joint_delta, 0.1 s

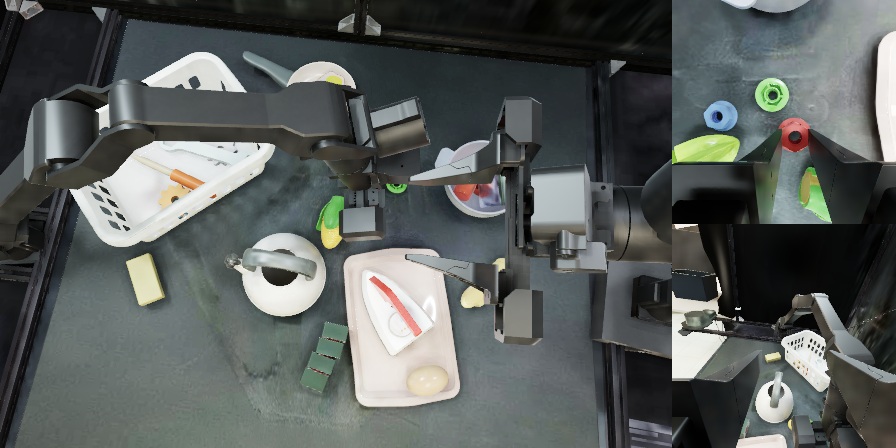R joints 8 67 54 0 0 -7, -2 -72 343, -1 98 -22, 99 3 12, 60. L joints 7 138 118 -51 3 9, 131 -50 35, 3 -31 -95, -100 -9 0, 20. Camera -115 -6 712, 27 1 -96, 10 -100 2

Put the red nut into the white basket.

R500500500500500500499 L503511555448506507484
